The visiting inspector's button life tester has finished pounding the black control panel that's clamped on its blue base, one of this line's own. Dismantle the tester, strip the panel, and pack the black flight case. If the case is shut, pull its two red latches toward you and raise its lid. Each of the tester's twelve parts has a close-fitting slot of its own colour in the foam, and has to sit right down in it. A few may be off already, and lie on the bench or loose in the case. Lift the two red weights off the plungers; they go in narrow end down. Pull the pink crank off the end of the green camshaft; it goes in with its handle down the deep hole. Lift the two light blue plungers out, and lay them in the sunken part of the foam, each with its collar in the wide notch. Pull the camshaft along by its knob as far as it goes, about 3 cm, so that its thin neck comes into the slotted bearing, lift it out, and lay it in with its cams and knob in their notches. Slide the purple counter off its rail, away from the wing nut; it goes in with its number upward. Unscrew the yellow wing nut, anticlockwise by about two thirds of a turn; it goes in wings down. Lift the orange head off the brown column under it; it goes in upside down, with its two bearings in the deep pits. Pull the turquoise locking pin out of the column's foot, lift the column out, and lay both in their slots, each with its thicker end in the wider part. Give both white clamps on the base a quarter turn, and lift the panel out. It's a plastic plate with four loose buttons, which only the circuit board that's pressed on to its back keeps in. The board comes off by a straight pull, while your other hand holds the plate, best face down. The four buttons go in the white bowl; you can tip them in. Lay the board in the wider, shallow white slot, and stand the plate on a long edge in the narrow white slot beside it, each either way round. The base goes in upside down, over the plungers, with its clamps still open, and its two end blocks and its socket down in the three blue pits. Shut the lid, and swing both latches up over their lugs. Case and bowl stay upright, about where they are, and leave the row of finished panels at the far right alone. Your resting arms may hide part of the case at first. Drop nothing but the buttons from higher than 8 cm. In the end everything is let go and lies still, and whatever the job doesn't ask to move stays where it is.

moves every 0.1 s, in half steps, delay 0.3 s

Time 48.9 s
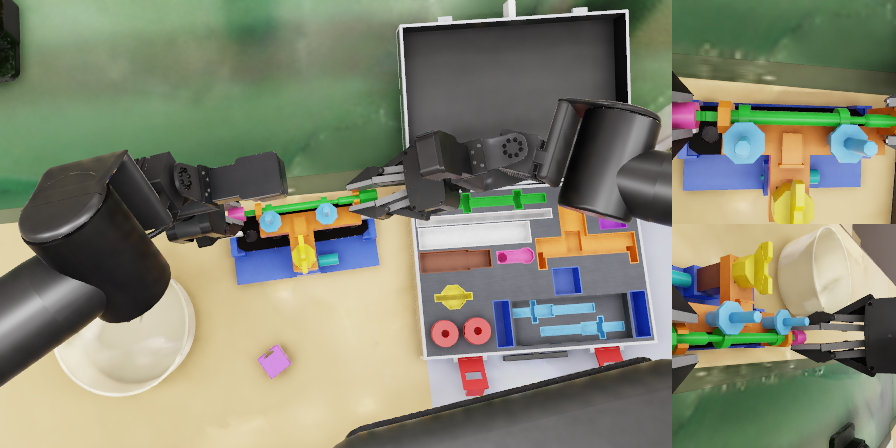C581 R507694293414550488486500599022e619623265 L466696288525597505516501401018e407613222

R517514512501502494490 L496498500
R511508509500502496490 L496496500
R507504507502502498490 L496496498500502498490
R504502504502500500490 L498494496500504496490
R500498502 L499494494500504496490
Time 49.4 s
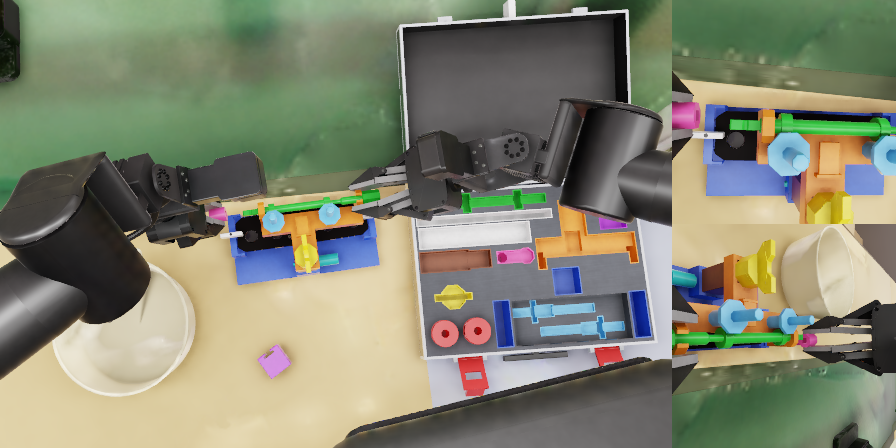C581 R508695293415551488486501599022e619623265 L460697288523597505518501402018e406612220

R496496502500500502490 L499496494
R492494499 L501496494500504496490
R492494499 L500498496
R494494499
R494494499
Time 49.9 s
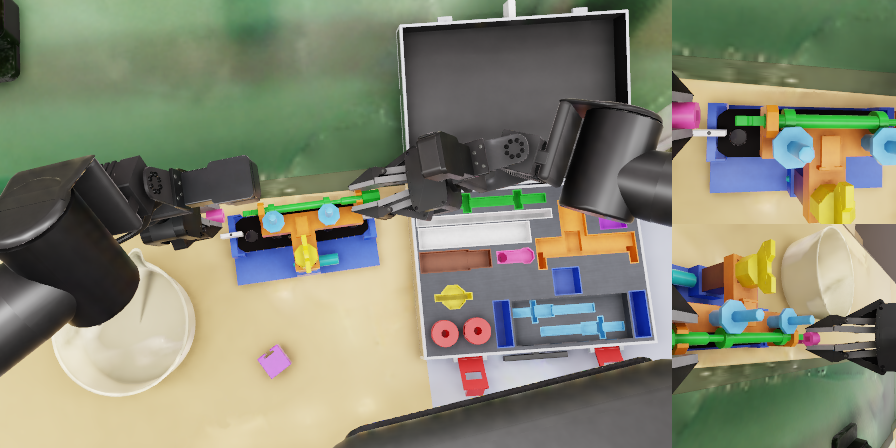C581 R507695293414550488486500599022e619623265 L460695287526596505514502401018e405611219

R494494499
R496494500
R496496500
R496496500
R496496500
R498496500
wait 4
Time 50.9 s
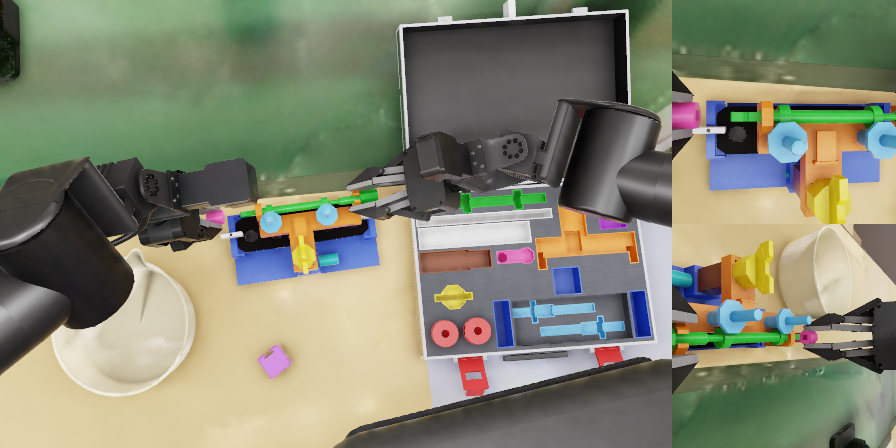C581 R507694293414550488486500599022e619623265 L460695287526596505514501401018e404610218

R500500500500500500514 L500482524508498495490
R500500500500500500513 L498462550517496491490
R500500500500500500511 L490454563523494490490
R502504502 L494472540515496493490
R528488504 L499476532512496495490
R554472507 L508468541517496491490
R569466512 L510458551521496490490
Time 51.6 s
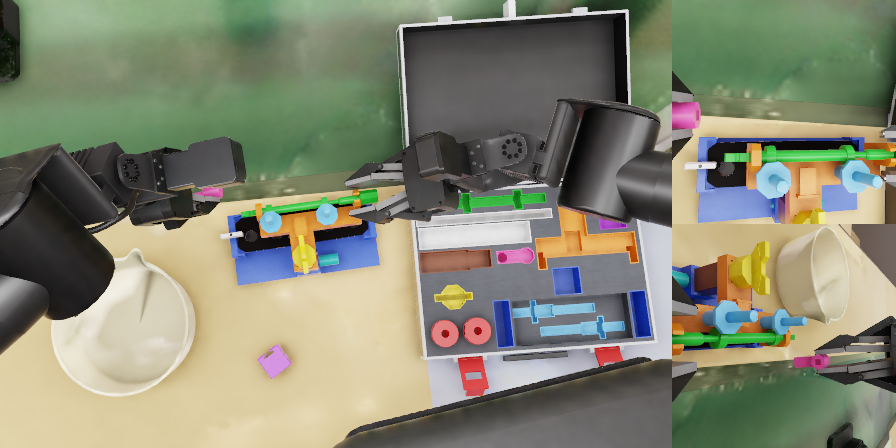C581 R506694293414550488486500599033e621621265 L459688296532593517517512402018e403609217

R547478508 L505470535515498493490
R530478505508496497500 L511468537517496491490
R522472502516490495500 L520460548523494488490
R522472504516490495500 L522460544523496488490
R518464504523488492500 L536454543525496486490
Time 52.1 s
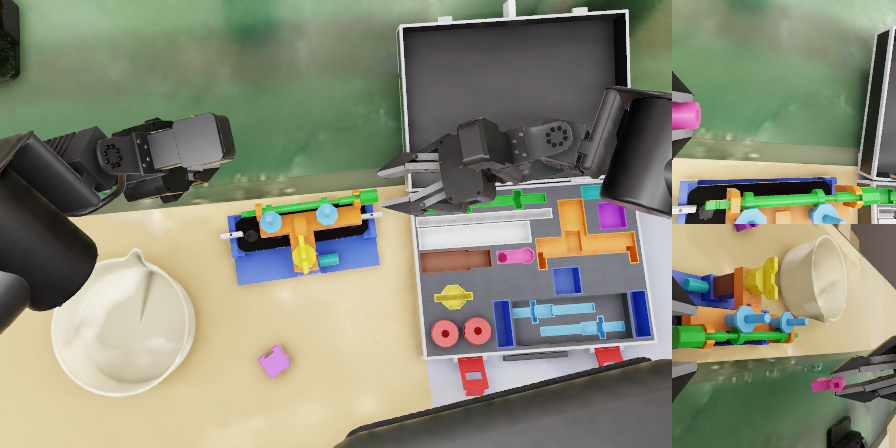C581 R517687294414550488485498599033e628615263 L462680306538587531522524406018e403609216

R514456503531486489500 L548446550529496485490
R511442507535484489500 L562442550532496483490
R515440507535484489500 L565444542534494481490
R517434508535482491500 L572448530534494481490
R519432508535482491500 L572454524532496481490
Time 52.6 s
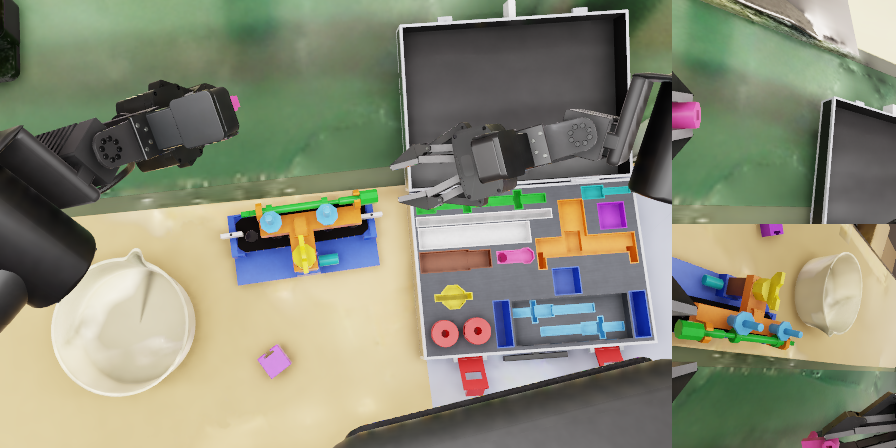C581 R521677295420559492473476593033e634607263 L470667319546571554531544416018e404612216

R519436512535484489500 L575460515530496483490
R519438512533486489500 L572466508530494483490
R513458507521490494500 L552480501519498488490
R513458509521490494500 L551484492519498488490
R517452510529486491500 L561474493527494484490
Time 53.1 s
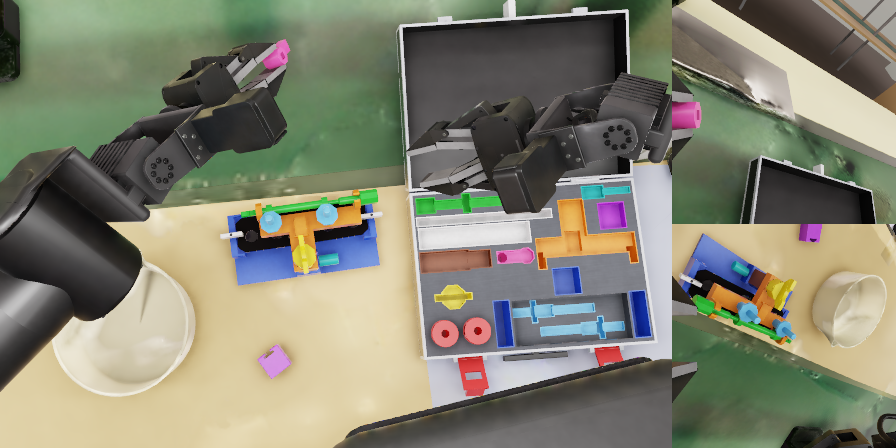C581 R525660297426567500456452576033e640597262 L488655326551542574544562435018e410620215

R511462509521492494500e511488489 L553488489517498487490
R509466509521490494500 L552494480517498487490
R513464509529486491500 L556486479527496486490
R511458511535484489500 L570498460530496483490
R507460513535484489500 L566502454530494481490
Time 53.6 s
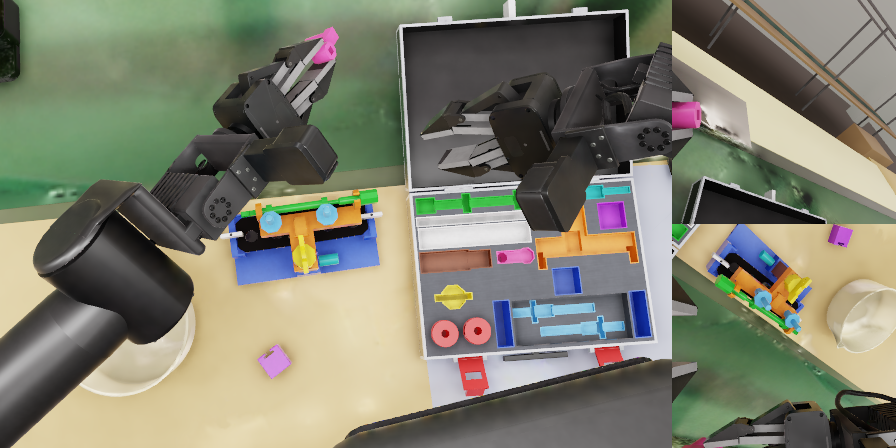C581 R528651299430571506447442561033e642592260 L498650325551523583552568449018e416628213

R503472510533484491500 L559512445528496482490
R501484510529486493500 L547516446523496484490
R499492506521490494500 L534518457515498489490
R498500504515494493500 L525514462513498491490
R498506502510494495500 L515510467513498493490
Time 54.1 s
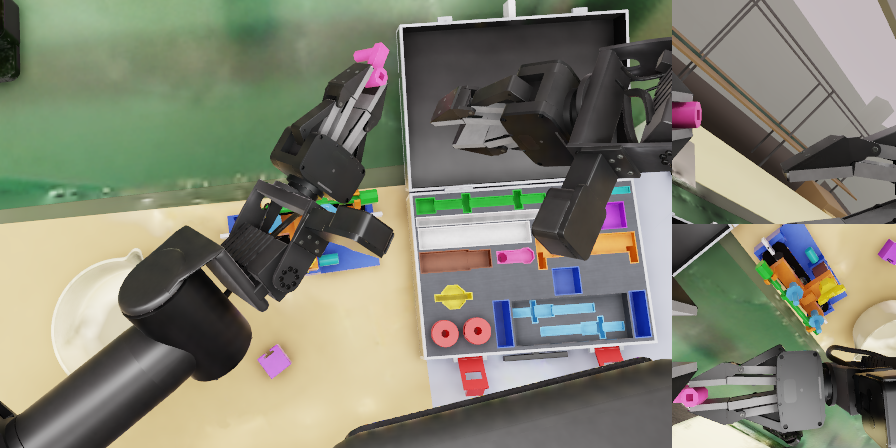C581 R529642302434573518435432533033e644589259 L512649314548491587564571471018e423636208

R496506502508494497500 L515514471508498495490
R498506502508496497500 L510508479507498495490
R498504502506498497500 L510504481505500494490
R498506500504498498500 L507504485504500496490
R498506500504498498500 L507504487506498497490
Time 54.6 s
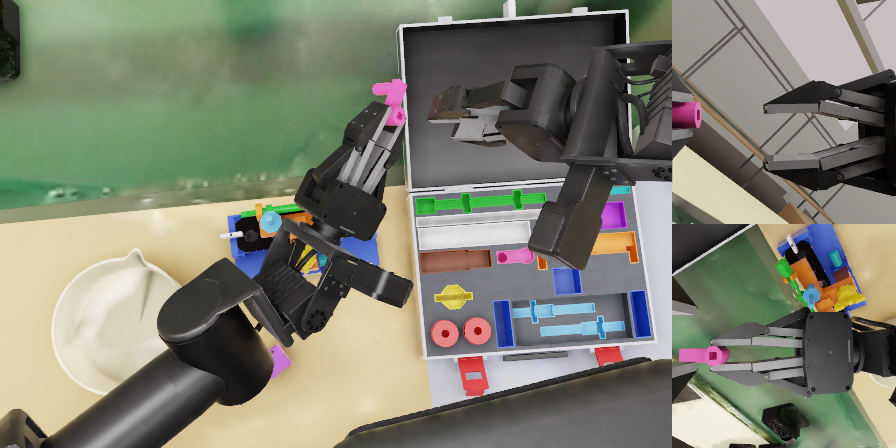C581 R528642303436573523430431522033e643589260 L516652306546479586569569480018e428639204

R500506500504498496500 L509504487506498497490
R500504500504496496500 L509504485
R500504500 L507502489504500498490
R500504502 L505500494
R502504500
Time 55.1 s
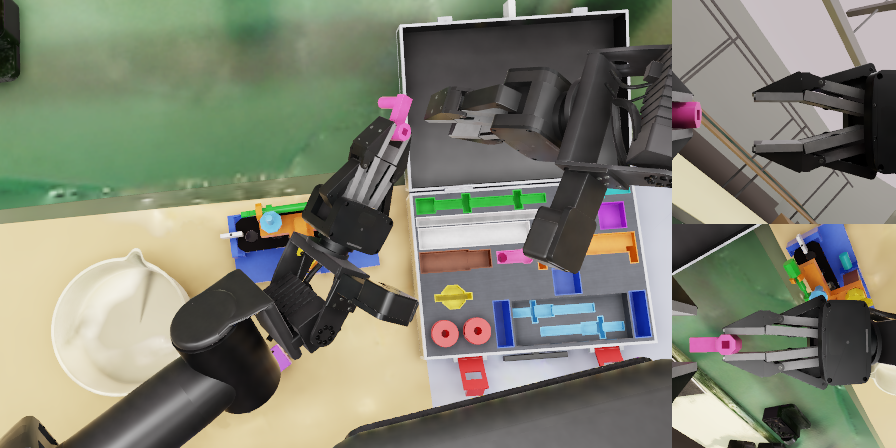C581 R527642303436573525429432517033e643590261 L517653303545475586571569483018e429640203

R502504500 L502496500
R502504500 L502496498
R502504500 L502496498
hold
hold
hold
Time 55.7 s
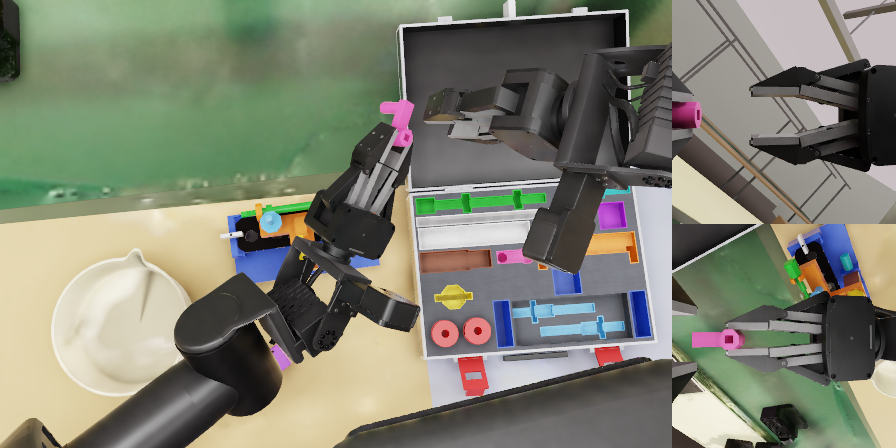C581 R527643304436573525429432517033e642591262 L517653303545474586571569484018e430640203

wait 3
R485514507504502500500
R475524512
R478522502500500500500
R484520505
R483520507
R484520505
R488514503
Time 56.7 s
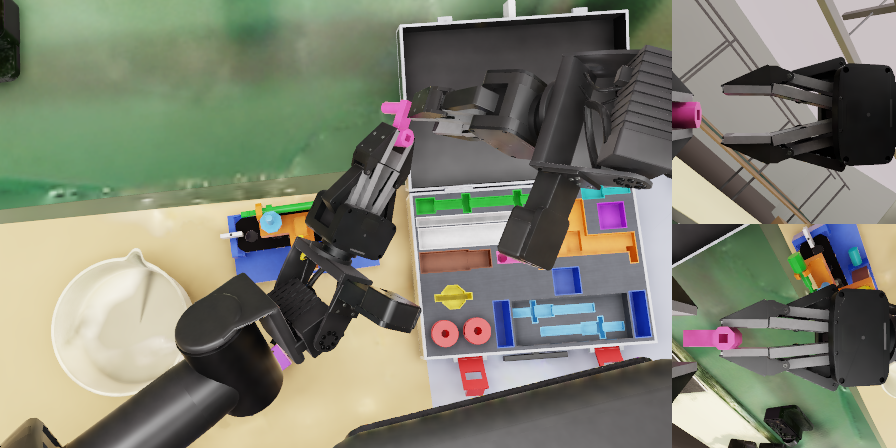C581 R523647306437572527429432516033e639595264 L517653303545474586571568484018e430640203

R490512501
R490512503
R490514503
R492512501
R494510499
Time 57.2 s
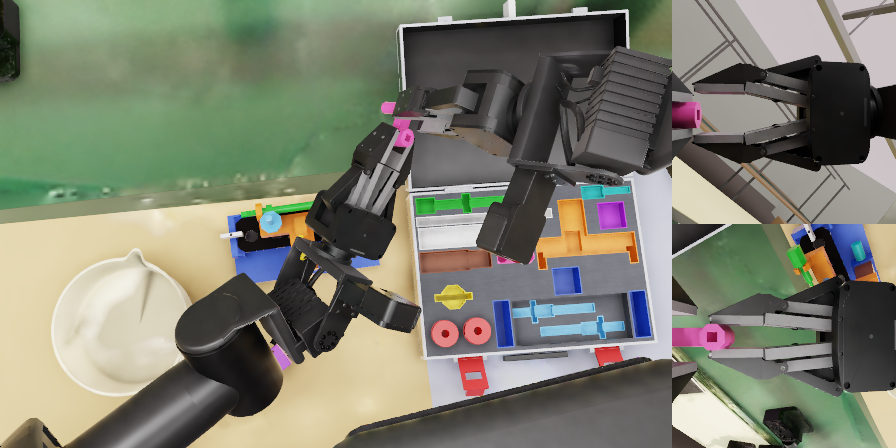C581 R520650307437572527429432516033e636598267 L517653303545474586571568484018e430640203

R496506500
hold
R500500500502500500467
R500500498502500500467
R500500496500500500479
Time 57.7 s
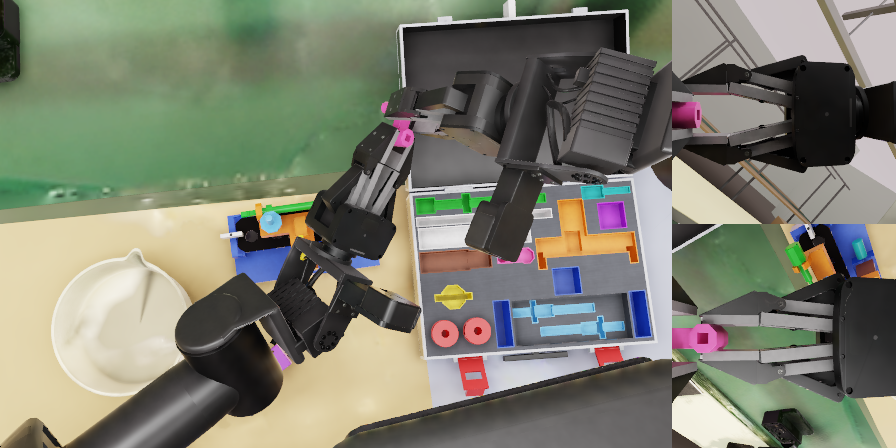C581 R519652308437573527429432516028e635599267 L517653303545474586571568484018e430640203

R500500498500500500488
R500500498500500500488
R500500498500500500488
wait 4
L500500502498500500514
L500500500498500500508
L500500500500500500506
hold
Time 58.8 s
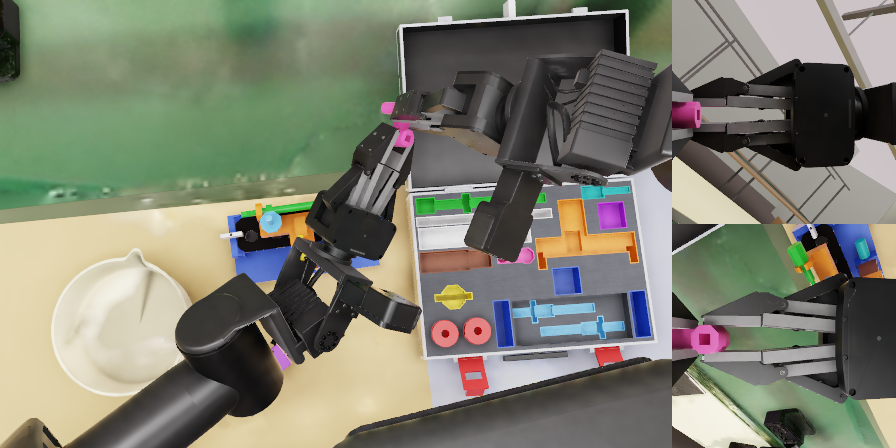C581 R519652308437572528429432516014e635599267 L518653303545474586571568483022e430641203

hold
hold
L484508477
L470514451500500502500
L467522445
R510488483503484494490 L475506490491508513500
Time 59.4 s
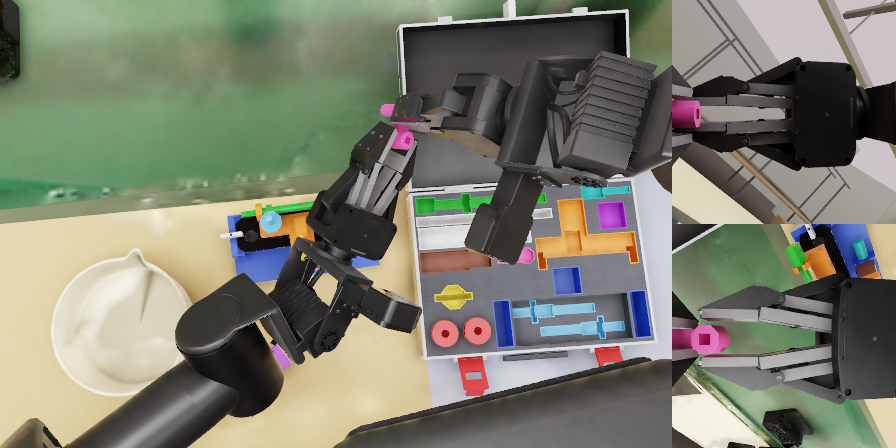C581 R519652308437572528429432516014e635598267 L517652301544473585572568484025e428639202

R521476464507470489490 L479492532484514525500
R533470465511468485490 L473472556487514531500
R533476463511466485490 L473472558489514531500
R536484461511466487490 L475476554489514531500
R537492463511466487490 L475478552487514531500
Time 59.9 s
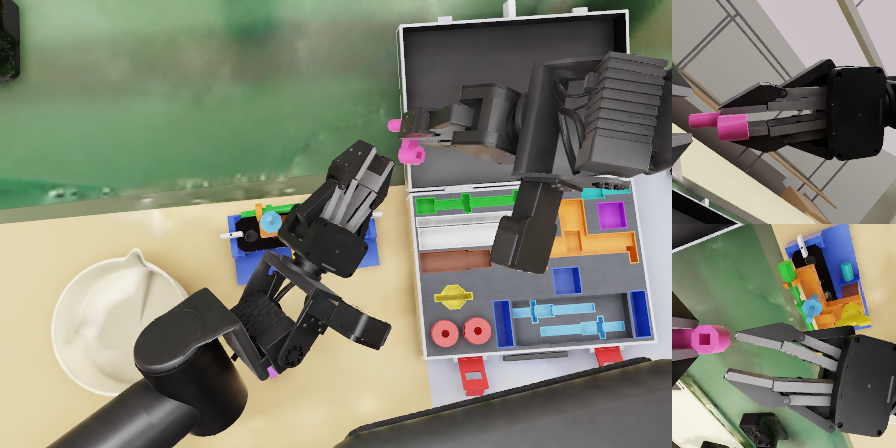C581 R522649301438576519422437500014e637595266 L511654301555490583558576471025e420633200

R540500461511466485490 L476480546487514531500
R539504463511468485490 L476480542489514531500
R541512464511468485490 L477484538487514531500
R542518462509466485490 L479488534487514531500
R542524462509466487490 L479490530487514531500
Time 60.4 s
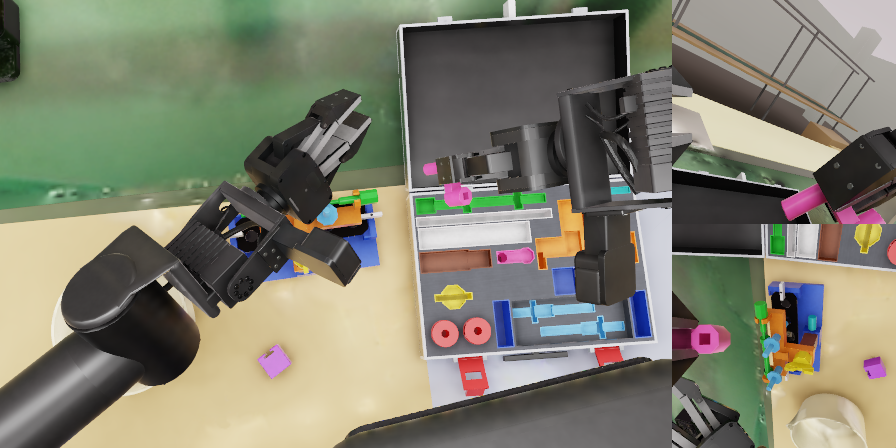C581 R533649288445583506420450467014e641589264 L505652312565521573527583451025e412624210

R539528465509466487490 L480492526487514531500
R541534465507466485490 L480496520487514531500
R539536467509466487490 L483500515487514531500
R537540471509466487490 L485504511487514531500
R537542469507464485490 L487506507485514531500
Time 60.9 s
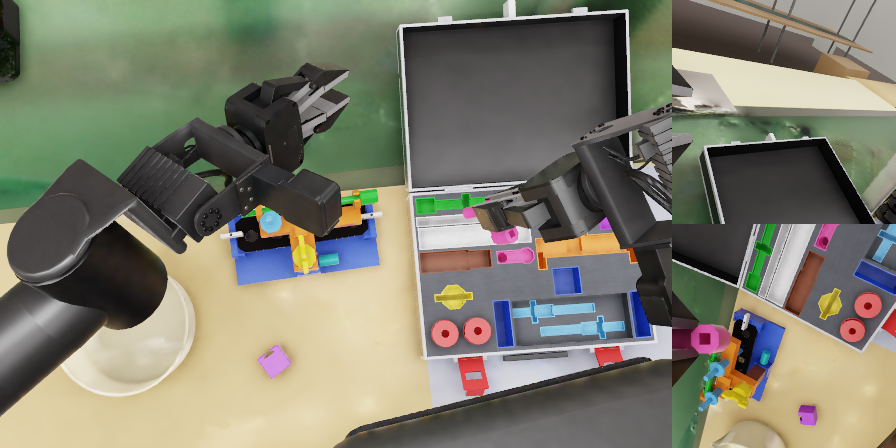C581 R543655280455589498428463441014e641588263 L501652317565547560499579439025e409618218

R533546471507464485490 L490508501485516531500
R532548475507466487490 L490508497487516529500
R530552477505466486490 L491512491487514529500
R528552478507466485490 L493516485485514531500
R523552484507464485490 L498518478485516531500
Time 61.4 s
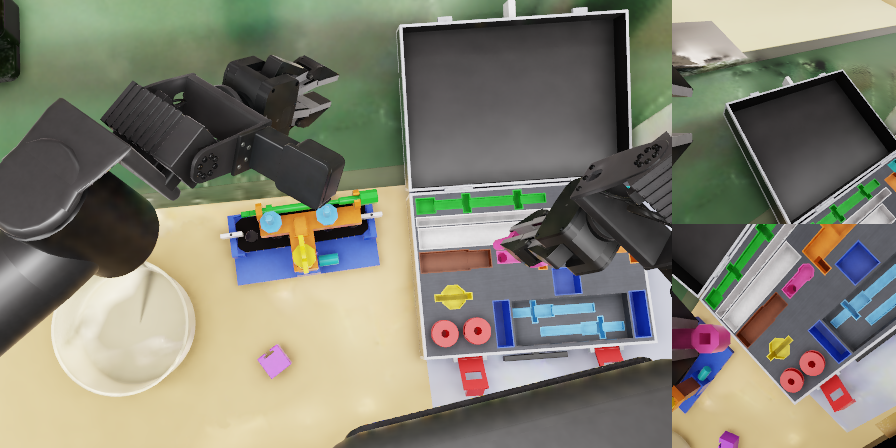C581 R553668273470595495449479416014e638591266 L497656316554573541467564430025e410613229

R521554486505464486490e475536516 L498518476485516531500
R519554494507466487490e473536516 L499522470485516531500
R514554497507466487490 L501524466485516531500
R510552503505464486490 L504526458485516531500
R507552509505464484490 L506528454485516531500
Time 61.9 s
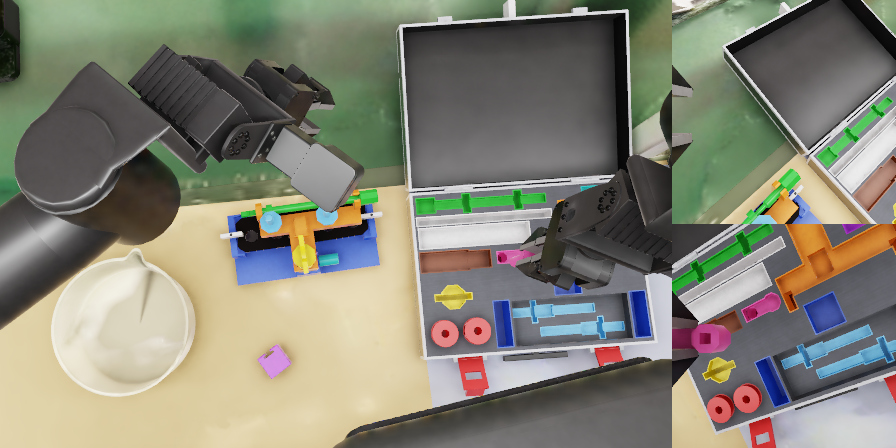C581 R559680272484599496473491404014e633597270 L496662309537590525444543429025e413611236

R503548514507468487490 L508528451485514529500
R499540516507472489490e456496538 L510526453488512523500
R499528512505478490490e462484539 L511520461490510517500
R501512512503488494490 L507516468493508515500
R501502506 L506512474495508512500
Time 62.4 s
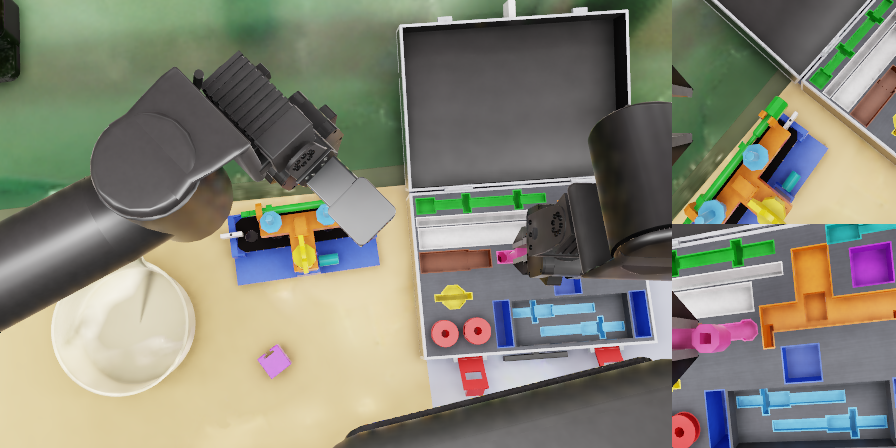C581 R560693275496600499502499400014e625603276 L496669298514599509428516433025e419611243

L506510478495506510500
L504508482495504508500
Re493480513 L505506484495504506500
Re490476517 L503506486497504506500e505486514
R501500506 L503506488497502508500e505482516
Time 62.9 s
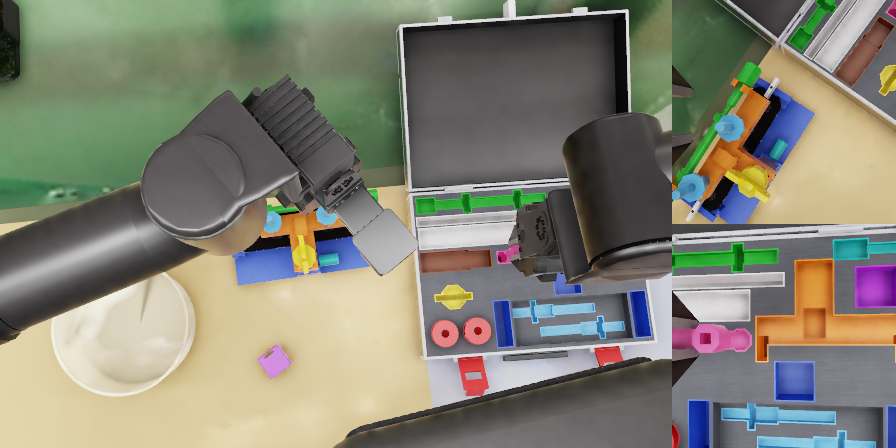C581 R561695276499600500507500400014e621600280 L498673291504600503423505436025e422611246

L501504490497504508500
L501502490497504506500
L499502494
Re493484509
Re495486510
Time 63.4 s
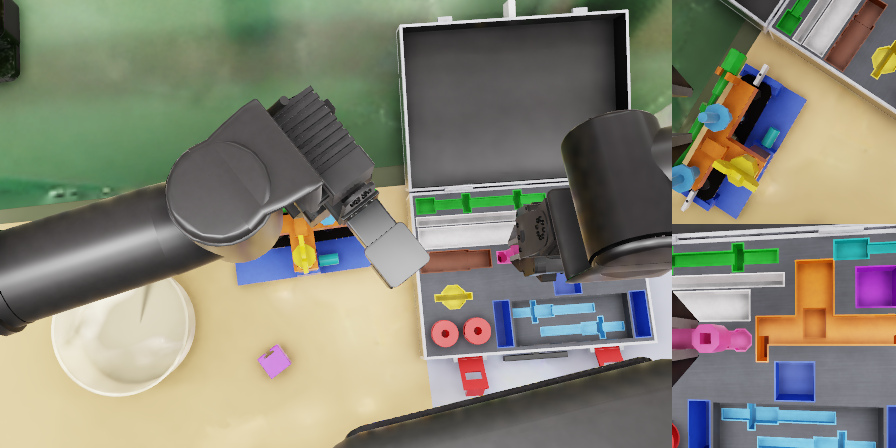C581 R560695276499600500507500400014e620598282 L498674288499600500421499438025e423610248

R502498504
hold
hold
R500516498
R500530498502502500490
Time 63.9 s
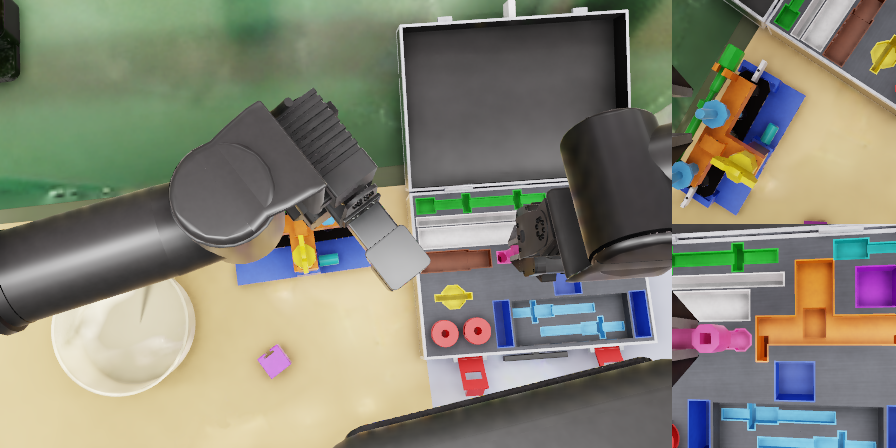C581 R560695276499600500507500400014e619597282 L498674288499600500421499438025e424610248

R503532494
R503528492
R501520494
R501516494e493496505
R500514496e493494505
R502510502
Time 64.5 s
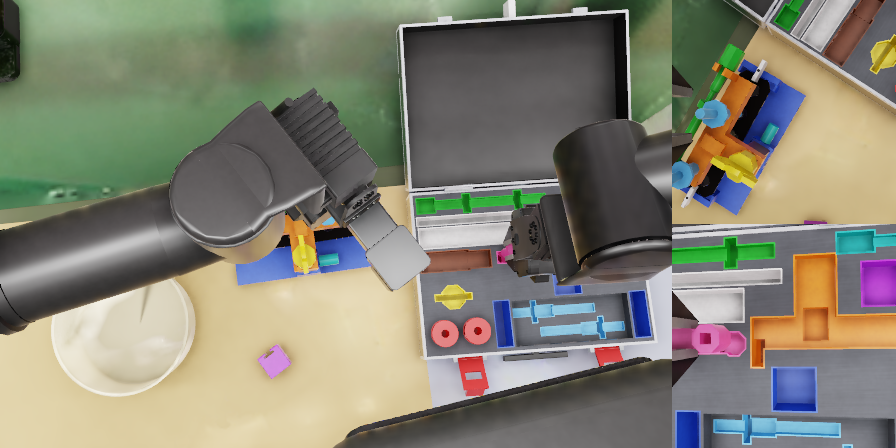C581 R560701277499600501506502400014e618599282 L498674288499600500421499438025e424610248

R500510502
R498512500
R498514500
R500508500
R500508500
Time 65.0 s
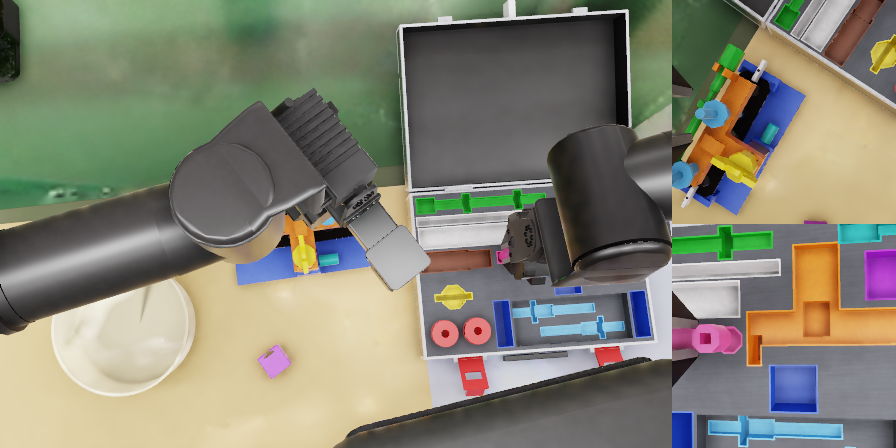C581 R560704276499600501506501400014e617600283 L498674288499600500421499438025e424610248

R500506500
R500506500
R500506500
R500506500
R500506500
R500506500
R500506500
R500506500
R500506500
R500506500
R500506500
R500488500
R500470500
R500474500
R499490506
hold
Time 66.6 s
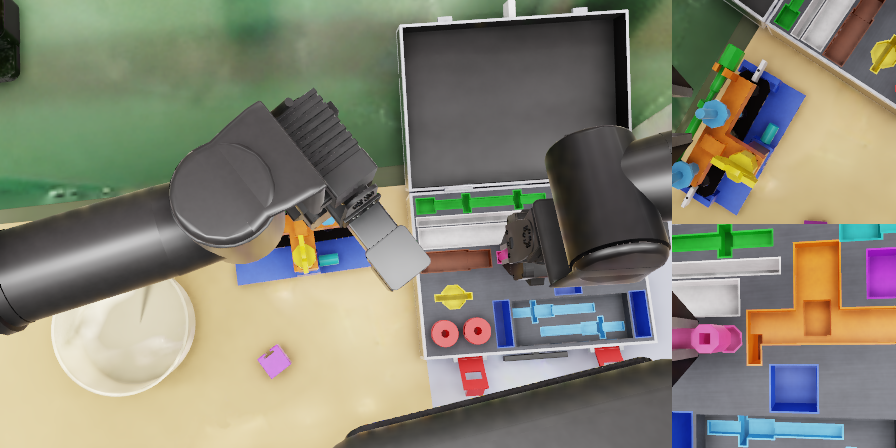C581 R560701275499600500506500400014e617599283 L498674288499600500421499438025e424610248

hold
hold
hold
hold
hold
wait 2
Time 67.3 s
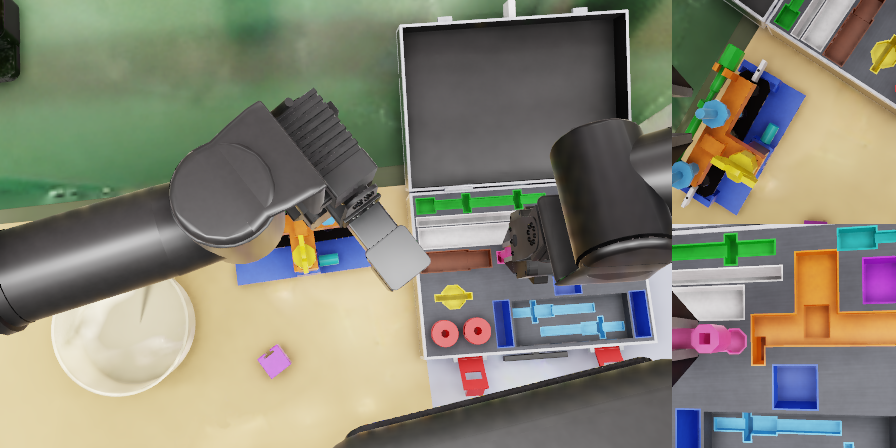C581 R560701276499600501506501400014e618598283 L498674288499600500421499438025e424610248

R500504498500500502490
R500508496500500504490
R502512496
R502512496
R500514498
R498514498
R498514498
R498514498
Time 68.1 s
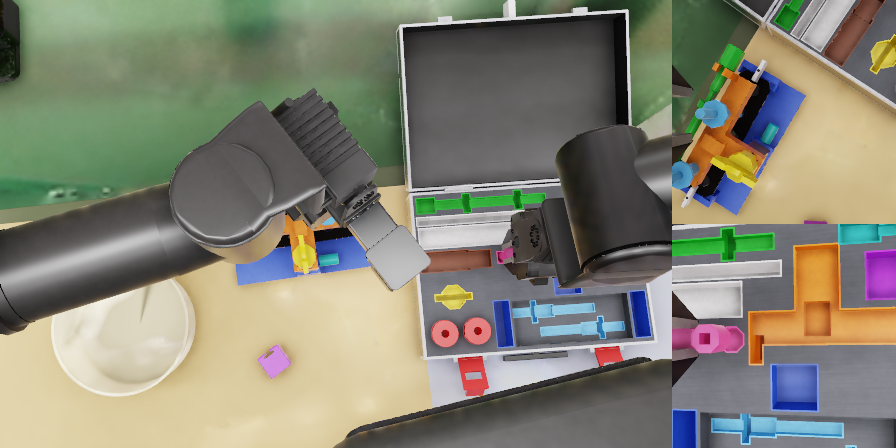C581 R560703276497600501506501400014e618599282 L498674288499600500421499438025e424610248

R500510498
R500508498
R500506498
R500506498
R500508498
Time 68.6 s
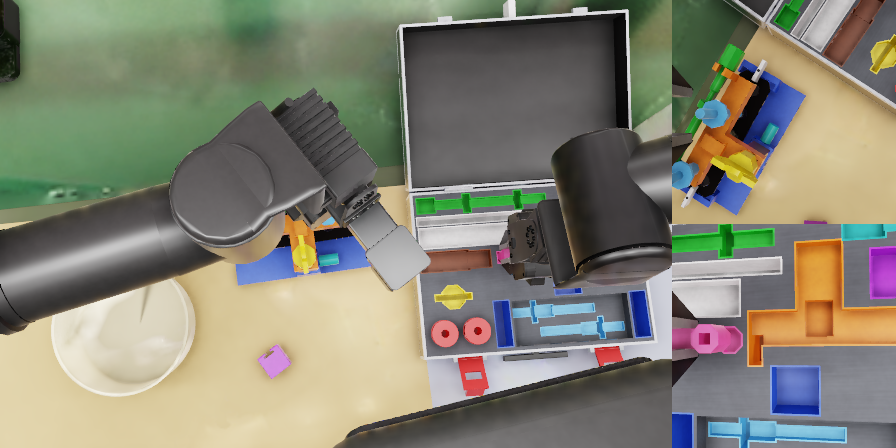C581 R560704276497600501506501400014e618599283 L498674288499600500421499438025e424610248

R500508498
R500506498
R500506498
R500506498
R500506498
R500506498
R500506498
R500506498
R500488498
R500470498
R500474502
R498490504
R500498504
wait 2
